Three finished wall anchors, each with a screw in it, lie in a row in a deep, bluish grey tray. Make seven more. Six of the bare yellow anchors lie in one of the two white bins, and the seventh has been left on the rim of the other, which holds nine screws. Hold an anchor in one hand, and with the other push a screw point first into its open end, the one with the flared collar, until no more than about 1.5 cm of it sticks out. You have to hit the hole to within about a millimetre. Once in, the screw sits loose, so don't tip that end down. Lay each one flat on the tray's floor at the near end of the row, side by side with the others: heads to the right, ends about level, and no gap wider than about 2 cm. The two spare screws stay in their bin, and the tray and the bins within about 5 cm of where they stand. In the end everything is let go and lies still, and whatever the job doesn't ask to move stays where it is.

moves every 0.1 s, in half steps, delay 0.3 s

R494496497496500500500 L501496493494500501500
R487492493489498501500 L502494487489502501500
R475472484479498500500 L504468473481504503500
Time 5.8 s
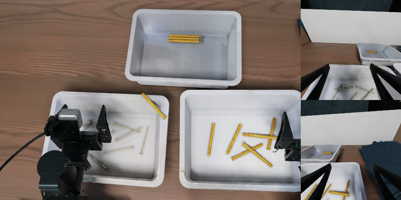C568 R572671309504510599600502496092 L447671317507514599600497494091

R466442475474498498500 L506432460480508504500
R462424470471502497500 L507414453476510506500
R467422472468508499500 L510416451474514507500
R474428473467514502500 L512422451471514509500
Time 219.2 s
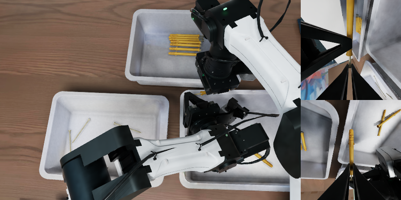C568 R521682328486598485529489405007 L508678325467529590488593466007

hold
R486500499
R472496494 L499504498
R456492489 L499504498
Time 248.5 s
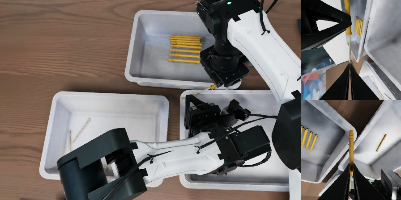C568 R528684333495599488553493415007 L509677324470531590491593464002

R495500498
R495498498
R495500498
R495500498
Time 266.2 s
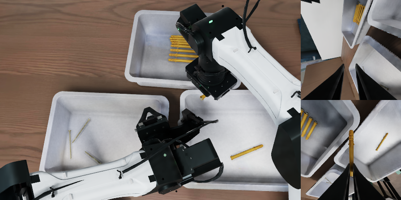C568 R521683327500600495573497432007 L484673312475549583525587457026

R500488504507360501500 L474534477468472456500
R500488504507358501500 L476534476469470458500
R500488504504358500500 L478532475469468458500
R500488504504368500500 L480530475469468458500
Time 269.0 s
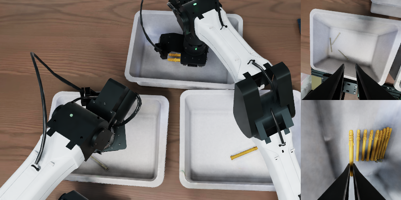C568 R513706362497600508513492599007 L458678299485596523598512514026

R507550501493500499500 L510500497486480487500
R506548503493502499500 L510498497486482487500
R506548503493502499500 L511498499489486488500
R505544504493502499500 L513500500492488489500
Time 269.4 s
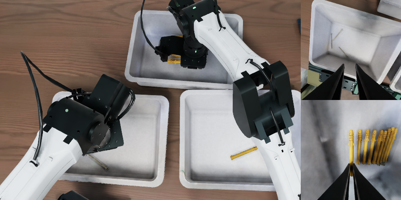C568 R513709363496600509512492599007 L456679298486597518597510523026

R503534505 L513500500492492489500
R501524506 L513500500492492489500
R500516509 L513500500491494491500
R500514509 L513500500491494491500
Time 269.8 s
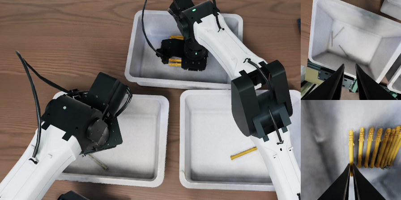C568 R514713362498600506512495599007 L456678298486598517596509527026

R501514506 L512500501494496492500
R501510502 L509500500497498495500
R498504501 L504498500
hold
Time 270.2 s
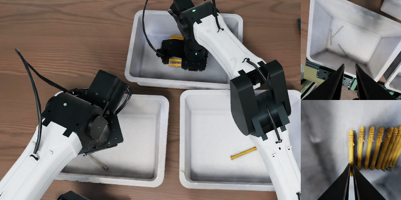C568 R515715363498600506513495599007 L457679298489598514596507529026

hold
hold
hold
R499500498500500500514 L497500499497494499500
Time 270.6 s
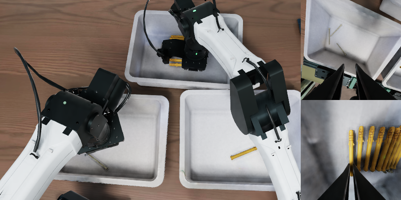C568 R514715363497600505513495599007 L458678298490599513596505529026

R500500500500500500507 L494500497496490500500
L487500493492478498500
L482500491486468496500
R499478503505500502500 L479502491484458495500
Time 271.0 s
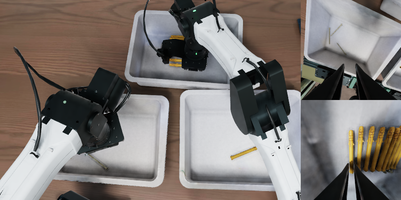C568 R514715363497600505513495599017 L457678298490599511595506531026

R497456506509500504500 L479504491484456495500
R497430506512500505500 L480522488485454497500
R495406507515502508500 L480538488483452498500
R500386500514510506500 L481564485482456500500
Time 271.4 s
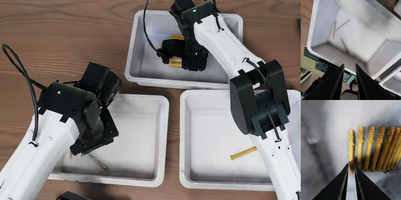C568 R514715363497600505513495599014 L453678296489599500587509548026

R502376492514520504500 L479586477480458501500
R503388489511522503500 L482584475480466501500
R505386488511530503500 L486578473483472502500
R510380485511534503500 L488576477486476503500
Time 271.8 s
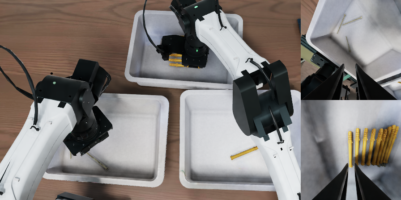C568 R515707362496600507516494599014 L449686296491599490573513567026

R511372483513538502500 L489576474486478503500
R514374479514546501508 L491566475486484503500
R517382473513552500508 L494554476489488501500
R518412466511556499509 L496536480494494501500
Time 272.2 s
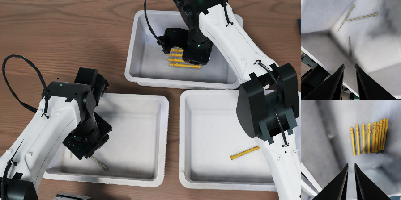C568 R517696359497600505530496595014 L447697295492598483563518576026

R518436461509558500505 L496522480494496501500
R521456450505560497506 L497516481494498501500
R521468450504560498500 L497514481
R521472450504562498500 L498514483
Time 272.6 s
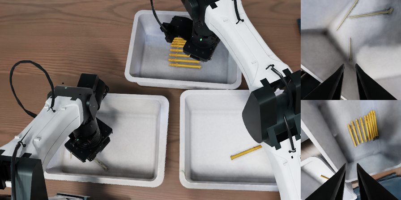C568 R519685353499600506553495585026 L447702294492598481560520578026

R521470450504562498500 L498514483
R521468450504560498500 L499510485
R519468451505560497500 L500506491
R520472453506560499500 L500504496
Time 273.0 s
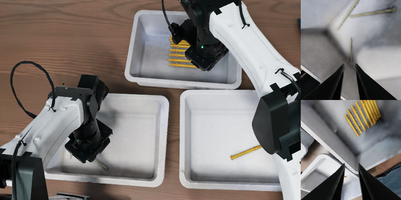C568 R523685345503600502575496566029 L447703293492597479559522578026

R520472453506560499500
R521474450504560500500
R521474450504560500500
R521476450503560501500
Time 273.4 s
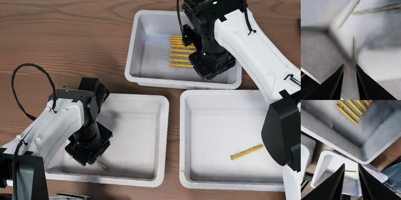C568 R526684338505600499590496543029 L447704292492597478559523578026

R521476450503560501500
R520478449504560503500
R520480449502560504500
R520480449502562504500
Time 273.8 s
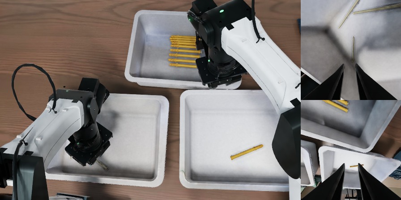C568 R529683331506600495599495516029 L447704292492597478559523578026

R518482449502562504500
R521484450502562504500
R524484451502562504500
R526484450502562504500
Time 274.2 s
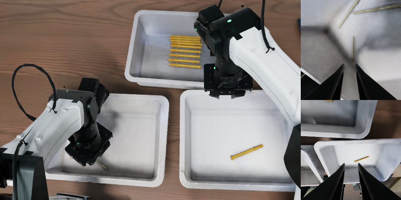C568 R531682322504600491599495489029 L447704292492597478559523578026

R524486451502562504500
R524486451503562505500
R524488451502562504500
R525490448500562504500
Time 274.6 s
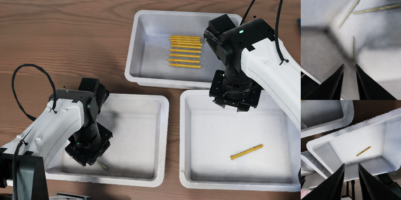C568 R535682315500599489592495461029 L447704292492597478559523578026

R523492449500560504500
R523512449500560504500
R523530449502560504500
R522554452499556503500
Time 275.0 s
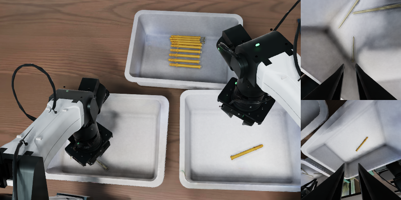C568 R538681307495599488577496436029 L447704292492597478559523578026

R521564455499550503500
R520562460498544501500
R517554468498532501500
R513546477500524500500
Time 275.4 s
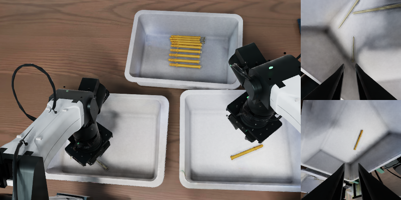C568 R540689301490599491558498418029 L447704292492597478559523578026

R511538483502516499500
R509532484502512499500
R510526488502510499500
R510522488501508497500
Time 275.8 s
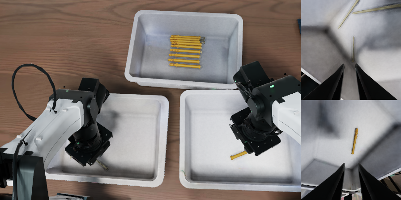C568 R542698298488599491547498412029 L447704292492597478559523578026

R510514488501506497500
R510516488501506497500
R509520491
R510522490
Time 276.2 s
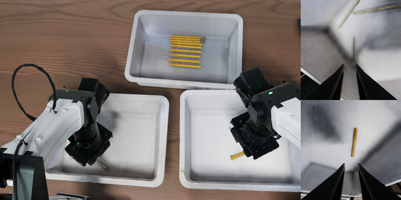C568 R542701298487599492545498411029 L447704292492597478559523578026

R510522488
R510518488
R510514488
R510510490
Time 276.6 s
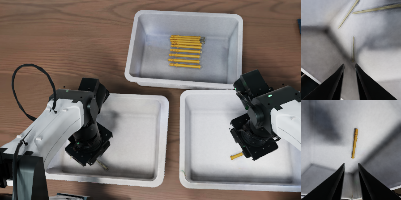C568 R542703298486599493544500410029 L447704292492597478559523578026

R510510488
R510510488
R510510490
R508504494
R505500497
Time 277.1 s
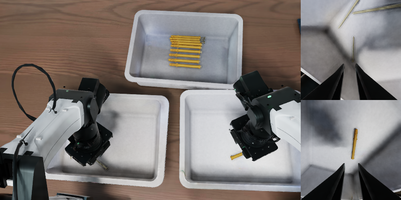C568 R542704297487599492544499410029 L447704292492597478559523578026

hold
hold
R502496504
R502496504
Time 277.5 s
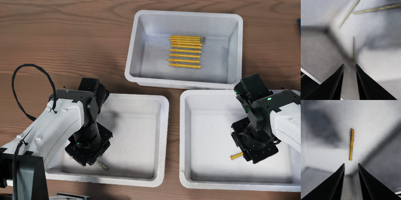C568 R542705296487599491543497410029 L447704292492597478559523578026

hold
hold
hold
hold
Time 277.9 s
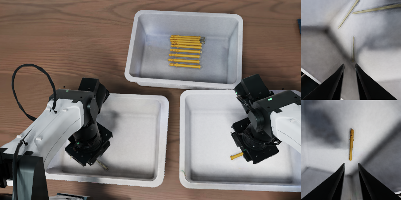C568 R542705296487599492542498409029 L447704292492597478559523578026

hold
R501508502500504500500 L500506500
R503516501500508500500 L499514498
R504528500499510498500 L498528496
R505536497496512497500 L498534496
R504532495495510498500 L497526495
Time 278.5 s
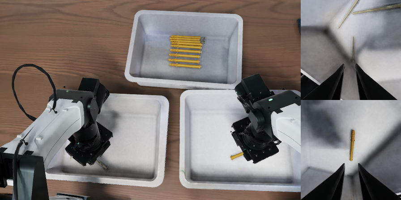C568 R543706297487599494541500409029 L447705292492597479559522578026

R504534491492506498500 L497520495
R504532491493504499500 L499518498
R502530492493502499500 L499520498
R502528490492502498500 L498518496
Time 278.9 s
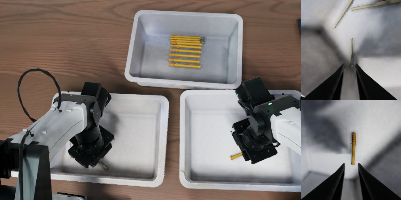C568 R543710298486599496537501407029 L447710292492597478559522578026

R500524491493500499500 L498512496
R502524490493500499500 L498512496
R501526488493500499500 L497514499
R502526490493500499500 L497514499
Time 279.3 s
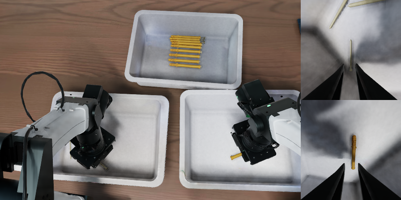C568 R543713298486599496536501407029 L447713291492597478559522578026

R502520490493500499500 L497508499
R500514491493500499500
R500512491495500498500
R500512491495500498500
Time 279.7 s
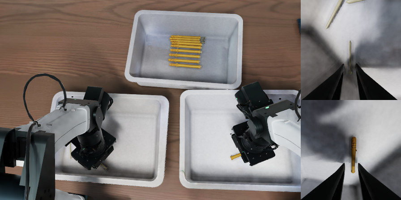C568 R543715298486599496536501407029 L447715291492597478559522578026

R500512491495500498500
R500510491495500498500
R499508494
R498504496
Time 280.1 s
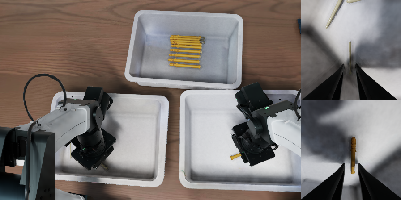C568 R544715297487599495536500407029 L447715291492597478559522578026

hold
hold
hold
R500502500498500501471 L497502499500500500475
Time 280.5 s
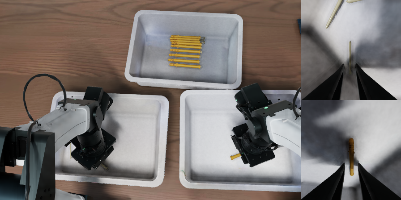C568 R544716297487599494536499407029 L447715291492597478559522578026

R500502500498500501471 L497504499500500500475
R501502497497500499491 L499502498500500500493
R498502496497498499494
R499492503503500501494 L499496503504500500500
R498482508508500502494 L500488509509500500500
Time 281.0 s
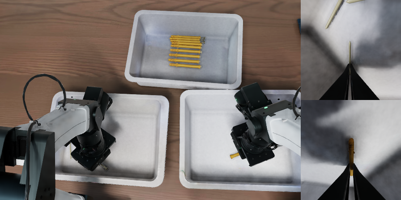C568 R543716297487599495536500407007 L446715291492597478558522578002

R495470512512500505494 L503478514513502500499
R495456516516500505494 L504470520517502498499
R492432527512498505494 L513446525521512498499
R488414541506498503494 L521424523520522496499
R474394579505496502494 L534394530523534497499
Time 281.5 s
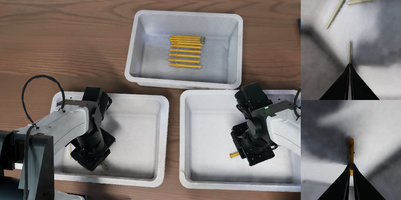C568 R543714298486599497535502407007 L447714293493598483558518579002

R466382606507494501494 L545372546529544496499
R464388616503492501494 L550366551532550497499
R468394614500490500494 L548370547532550497499
R469418607502488499494 L539404540529546498499
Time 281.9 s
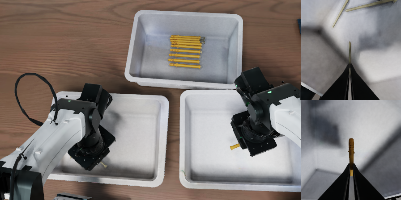C568 R541700305487599493536498407007 L450701293493599489568513572002

R471438599503488501494 L534434534526540502499
R477452589500490500494 L527452526521538505499
R485466565502492499494 L520460521516528505499
R487476561503492501494 L525464525521532505499
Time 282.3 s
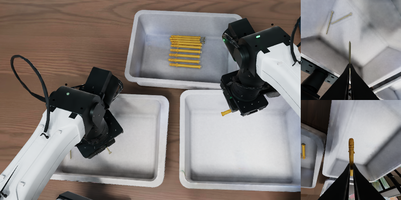C568 R535687322489599488539493408007 L457687298494600503583503555002

R488482558502492499494 L533470528524540507499
R491486548503494501494 L541472530526546511499
R497490529504496500494 L543472534529548512499
R502484512505496502494 L540474533528548515499
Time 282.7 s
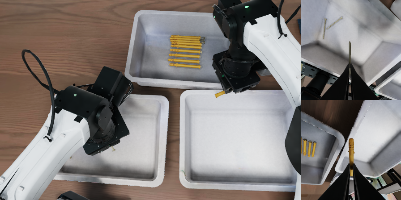C568 R532684332490598485541490409007 L461685300493599508591503541002

R504482512505496502494 L540476533526548515499
R503484510505496502494 L539478531525548521499
R503484510505498502494 L541480530524546524499
R504488507 L542480532525546525499
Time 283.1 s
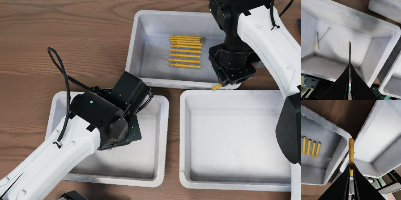C568 R531685334491598484542489410007 L468684303492597521598504518002

R503492505 L542476537527544524499
R502494504 L542472537526542527499
R500496500 L545470537527542529499
L548468540528542528499
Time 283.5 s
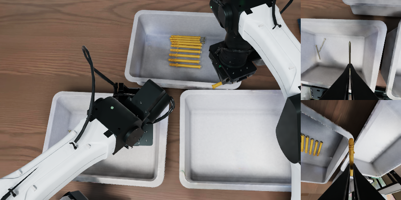C568 R531683335490598486543491410007 L474685306487594531599515494002

L548466540529540530499
L548466540529538532499
L550466539529536534499
L552464538529534534499
